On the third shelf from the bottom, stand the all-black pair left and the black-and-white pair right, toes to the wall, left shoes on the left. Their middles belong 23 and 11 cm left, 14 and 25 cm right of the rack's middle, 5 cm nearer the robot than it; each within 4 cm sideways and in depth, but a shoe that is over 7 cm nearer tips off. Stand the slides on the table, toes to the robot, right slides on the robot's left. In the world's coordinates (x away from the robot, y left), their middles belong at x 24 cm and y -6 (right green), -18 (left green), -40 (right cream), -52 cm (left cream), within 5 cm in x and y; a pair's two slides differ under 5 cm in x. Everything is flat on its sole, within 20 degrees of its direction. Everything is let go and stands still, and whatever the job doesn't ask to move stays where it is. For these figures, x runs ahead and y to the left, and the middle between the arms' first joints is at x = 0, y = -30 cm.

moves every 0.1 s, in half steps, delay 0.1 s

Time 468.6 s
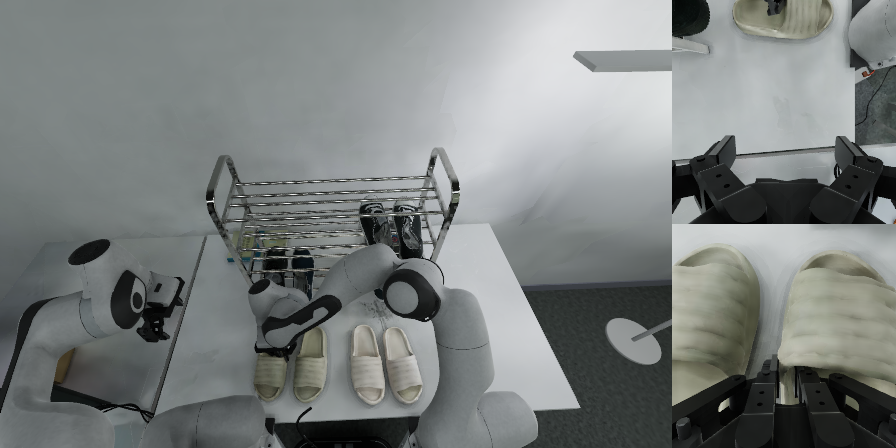C549 R450773330512593466401511494015e544653337 L386693332503600501495501400085e428631220

R500502500500500500509
hold
hold
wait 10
R500482516511500499500
R502466533520500498500
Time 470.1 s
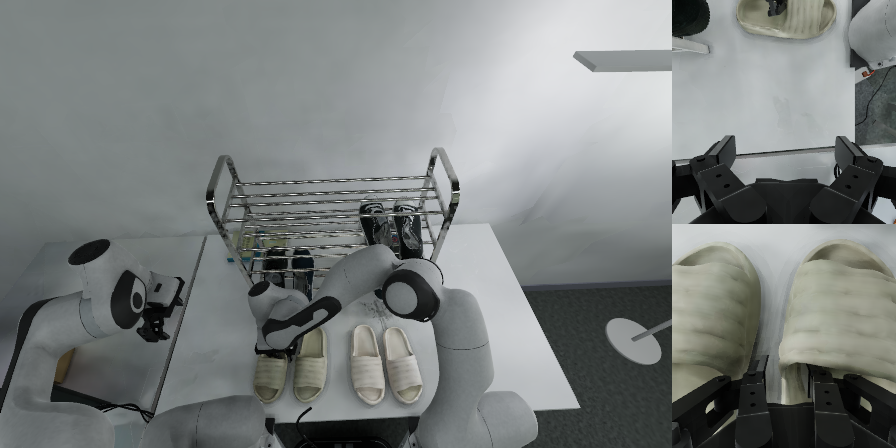C549 R450773330513594467401511494028e544652336 L386693332503600501495501400085e428631220

R500456541527512499512
R499462536523524501512
R496478530517532504508
R497484526513536503500
R494488521510536503500
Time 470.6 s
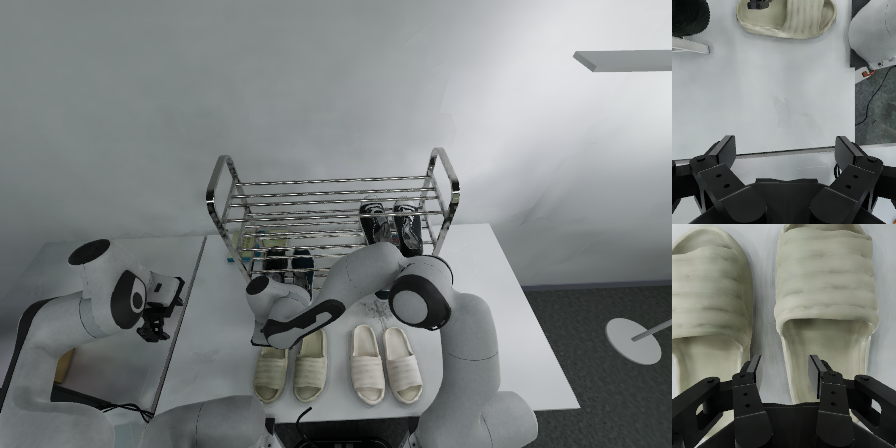C549 R449764339508598482402511515040e546643330 L386693332503600501495501400085e428631220

R492488516510536503500
R493490515509538505500
R494490513509536505500
R494490513509536505500
R491490514509536505500
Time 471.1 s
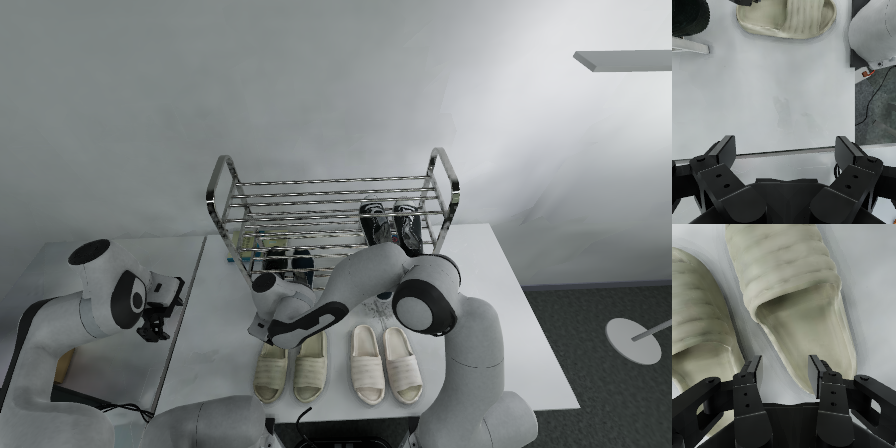C549 R448761344500599488412505548040e547638326 L386693332503600501495501400085e428631220

R493490512508536506500
R494490513506538505500
R496490515506538505500
R493490515509536505500
R493490512509536505500
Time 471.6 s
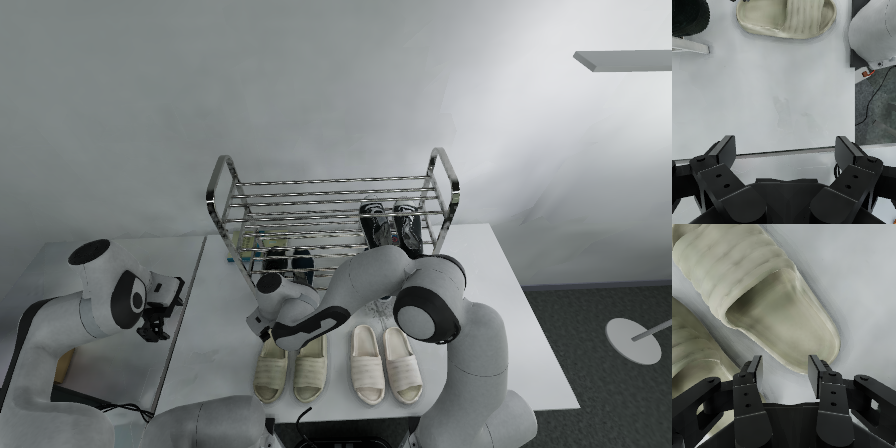C549 R446759347493600495434499575040e547634322 L386693332503600501495501400085e428631220

R496490512508536506500
R496488515508538506500
R499488514508538506500
R497486510509536505500
R496486512509536505500
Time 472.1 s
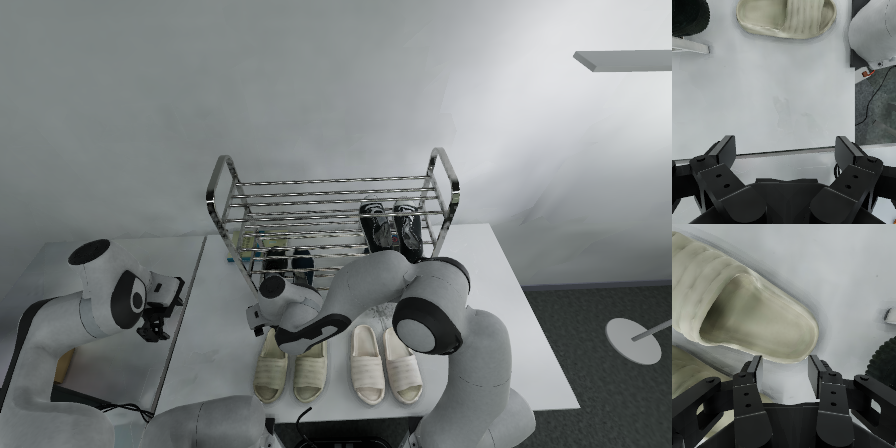C549 R445756350488599505464491593040e546631316 L386693332503600501495501400085e428631220

R499486514509536505500
R497486516508536506500
R499484514509536508500
R500484513508536506500
R501482514509538505500
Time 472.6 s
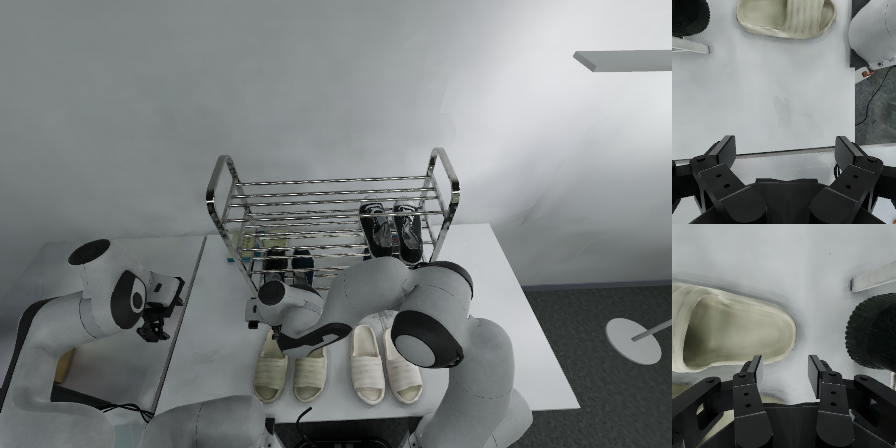C549 R445752354486598515498485599040e544628310 L386693332503600501495501400085e428631220

R500480516509538505500
R500480516511536506500
R501480514508536506500
R503480518508536506500
R503478518509536505500
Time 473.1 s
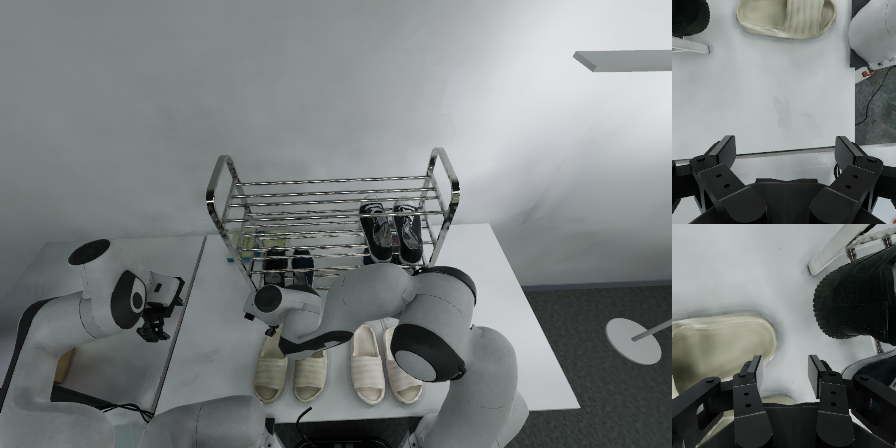C549 R445748357488596525532480592040e543626305 L386693332503600501495501400085e428631220

R500478518511538506500
R500478518509538505500
R501478524508536506500
R500478526508536506500
R500478526511536506500
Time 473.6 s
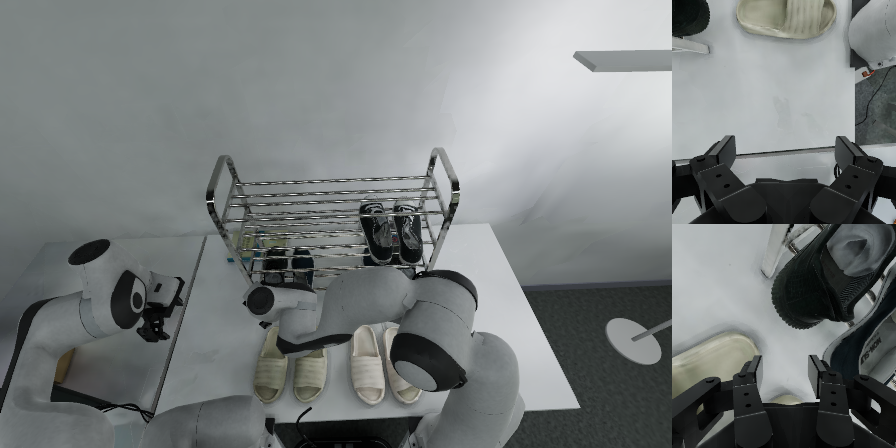C549 R446743363494594534563477574040e542625302 L386693332503600501495501400085e428631220

R499478523511536506500
R500476526511536506500
R500476528509536508500
R499478530509536508500
R496480530509536508500
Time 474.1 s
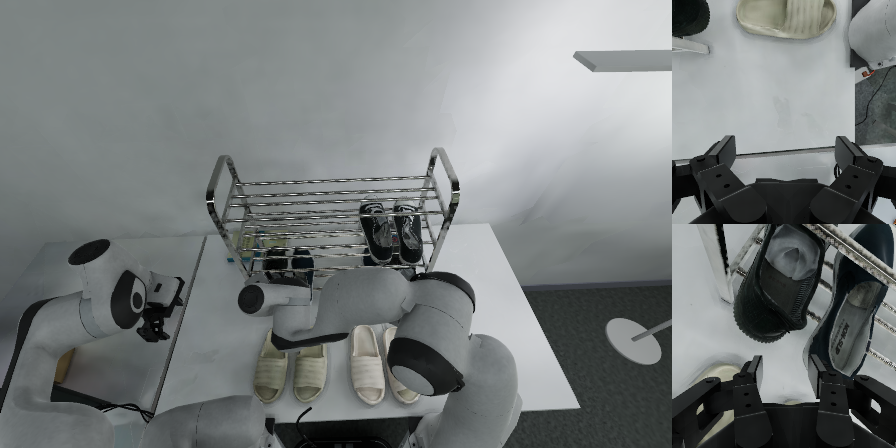C549 R447738369501591542585477547040e541625301 L386693332503600501495501400085e428631220

R498480532511536506500
R496478533511536506500
R495484525509526505500
R496490517506518502500
R497492513505514504500
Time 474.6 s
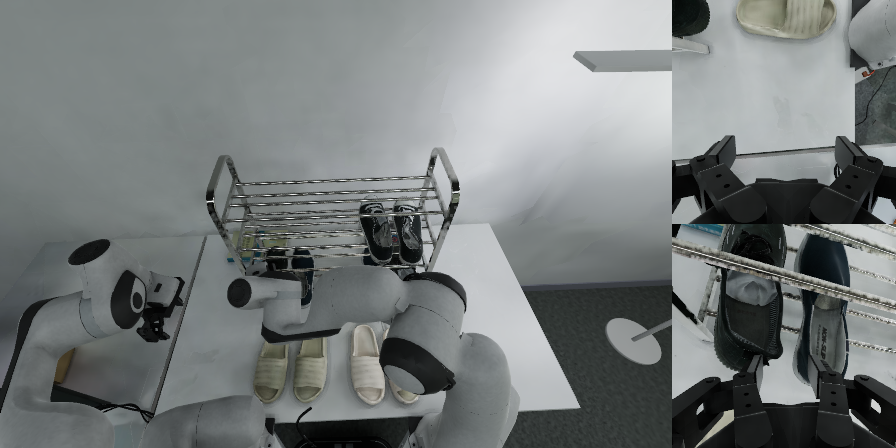C549 R447734376510588547596479519040e538627302 L386693332503600501495501400085e428631220

R497488516505514504500
R497488516505514504500
R498494509504510501500
R496498502
R496498499
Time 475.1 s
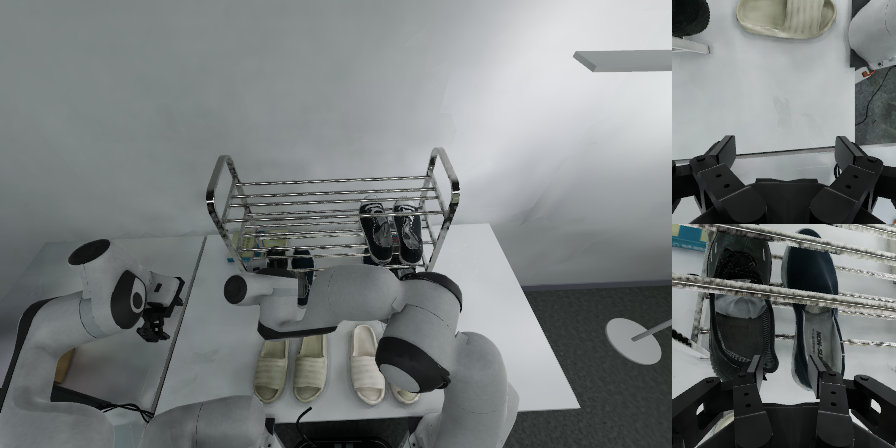C549 R447733379513587548598481508040e537628303 L386693332503600501495501400085e428631220

R497496503
R497496503
R497496503
hold
hold
